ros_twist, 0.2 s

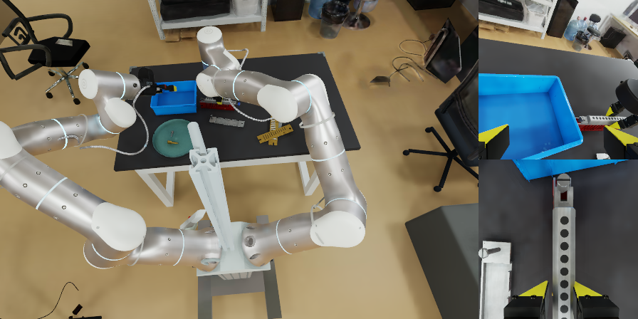R 719 4 64, -1 -3 -100, 98 -22 0, 20. L 696 251 184, 54 -51 -67, -35 -86 38, 85. Camera -173 -29 1036, 48 -3 -88, -9 -100 -2

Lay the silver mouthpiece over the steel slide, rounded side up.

right_twist: {linear: {x: 0.003, y: 0.011, z: -0.002}, angular: {x: 0.00, y: 0.00, z: 0.00}}
right_gripper: {position: 0.000}
left_twist: {linear: {x: 0.000, y: 0.000, z: 0.000}, angular: {x: 0.00, y: 0.00, z: 0.00}}
left_gripper: {position: 0.085}
